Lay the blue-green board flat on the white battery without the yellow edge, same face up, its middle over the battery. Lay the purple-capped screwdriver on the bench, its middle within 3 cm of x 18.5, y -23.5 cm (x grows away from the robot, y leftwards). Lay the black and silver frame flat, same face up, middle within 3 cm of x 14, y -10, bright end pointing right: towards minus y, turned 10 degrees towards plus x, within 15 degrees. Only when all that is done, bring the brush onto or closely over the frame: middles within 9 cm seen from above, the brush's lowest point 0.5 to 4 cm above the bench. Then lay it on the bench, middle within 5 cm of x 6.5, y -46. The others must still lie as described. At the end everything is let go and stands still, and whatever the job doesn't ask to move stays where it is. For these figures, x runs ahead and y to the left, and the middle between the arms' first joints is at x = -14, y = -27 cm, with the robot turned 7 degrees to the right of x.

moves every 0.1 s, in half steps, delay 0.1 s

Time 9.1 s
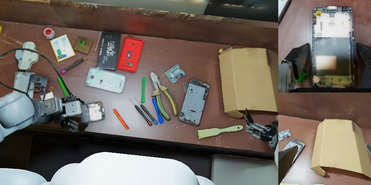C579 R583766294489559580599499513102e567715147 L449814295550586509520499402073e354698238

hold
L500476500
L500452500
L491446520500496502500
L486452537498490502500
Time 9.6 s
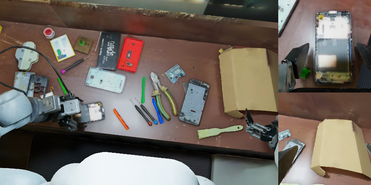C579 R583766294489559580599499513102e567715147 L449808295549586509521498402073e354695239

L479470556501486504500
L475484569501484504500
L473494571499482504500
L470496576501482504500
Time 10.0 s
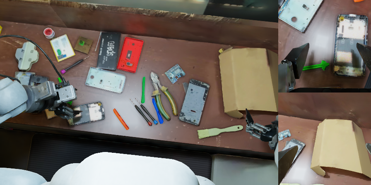C579 R583766294489559580599499513102e567715147 L444803307545588513532498405073e354694241

L472494576501482504500
L471496574499480504500
L483494547500488502500
L484496541500490502500
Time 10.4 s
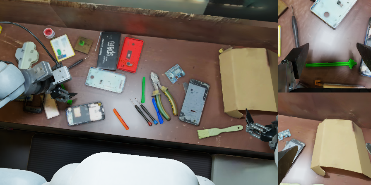C579 R583766294489559580599499513102e567715147 L439803320541589518542499409073e355700242

L482498541498490502500
L483496545500488502500
L488498526500492500500
L493498521500494500500e500496514
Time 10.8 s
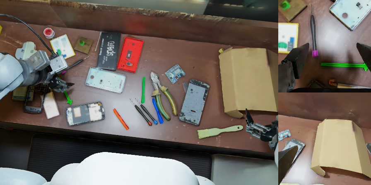C579 R583766294489559580599499513102e567715147 L436802326539590520548499412073e356703243

L492498524500494500500e501494516
L487498522
L487500518498496502500
L490500514
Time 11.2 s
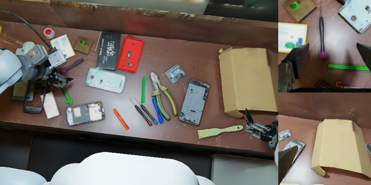C579 R583766294489559580599499513102e567715147 L434802330538590521551499414073e357704245

L496498513500496502500
L494500511
L498498512500496500500e498488514
L494498513e497484517
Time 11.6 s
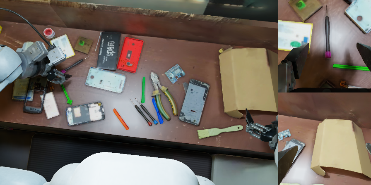C579 R583766294489559580599499513102e567715147 L434802333537590522553499415073e357704246

L493500507
L496500503
hold
hold
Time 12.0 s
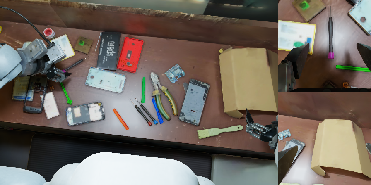C579 R583766294489559580599499513102e567715147 L433802334536590522553499415073e357703248

L498500500500498500460
L498500500500498500460
L498500498500500500461
L500500498500500500479
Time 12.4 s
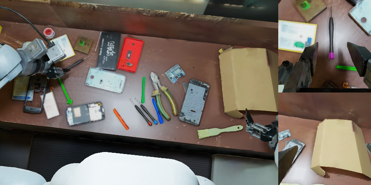C579 R583766294489559580599499513102e567715147 L433802334536590522554499416034e357703248

L500500500500500500491
hold
hold
hold
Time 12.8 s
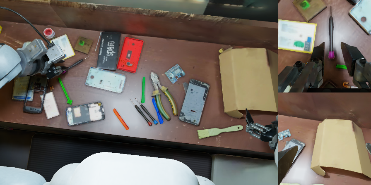C579 R583766294489559580599499513102e567715147 L433802334536590522554499416025e357704248

hold
L507518503
L513534508
L511530504
L507524505
L506524509
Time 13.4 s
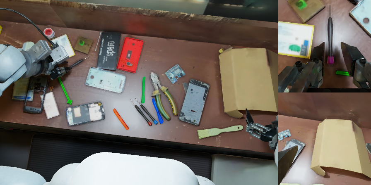C579 R583766294489559580599499513102e567715147 L435807335536591522554499416025e359707249

L509526507e507508517
L507520505e503500518
L501514504
L501512504
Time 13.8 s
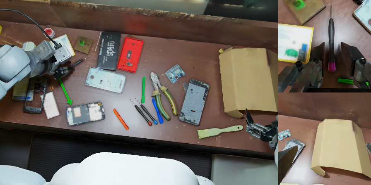C579 R583766294489559580599499513102e567715147 L436811335536591522554499416025e360709251

L505512503
L505512503
L505512505e502496514
L505512505e501494516
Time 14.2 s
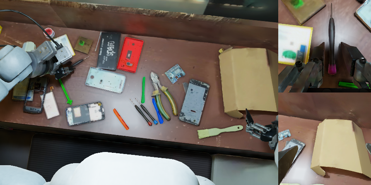C579 R583766294489559580599499513102e567715147 L438813336537590522554499416025e361710252

L498506502
L496504501
L496504499
L496504501
